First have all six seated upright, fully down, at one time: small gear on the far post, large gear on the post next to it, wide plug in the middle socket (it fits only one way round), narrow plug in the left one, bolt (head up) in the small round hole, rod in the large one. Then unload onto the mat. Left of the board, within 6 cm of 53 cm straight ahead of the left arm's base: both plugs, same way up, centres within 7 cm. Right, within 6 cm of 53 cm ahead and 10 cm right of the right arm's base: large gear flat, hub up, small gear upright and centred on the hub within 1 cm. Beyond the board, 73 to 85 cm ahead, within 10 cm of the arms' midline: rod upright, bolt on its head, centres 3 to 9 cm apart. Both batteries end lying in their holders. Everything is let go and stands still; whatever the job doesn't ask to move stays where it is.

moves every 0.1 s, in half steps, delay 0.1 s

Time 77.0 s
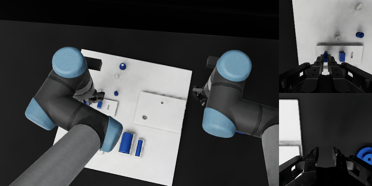C571 R548756333500600500598500480031 L457757331500600499598500480009

R277498611 L332482462
R277498609 L312498455
R277498609 L340520459
R277498609 L376538468
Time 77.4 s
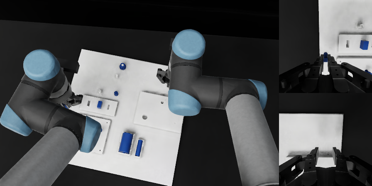C571 R523756346500600500598500480031 L438756327500600499598500480009

R281500606 L419534480
R285500604 L453524488
R322510584 L474514493
R357518567 L486506497
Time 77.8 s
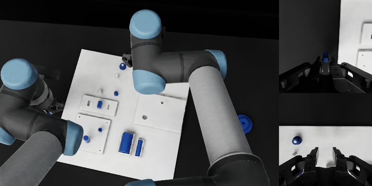C571 R498756359500600500598500480031 L429760324500600500598500480009

R404518543 L490502498
R441514525 L492500500
R467510512 L494500500
R480504505
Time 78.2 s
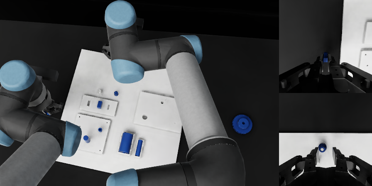C571 R487759364500600500598500480031 L428761324500600500598500480009

R488502503
R496500500
hold
R504498498
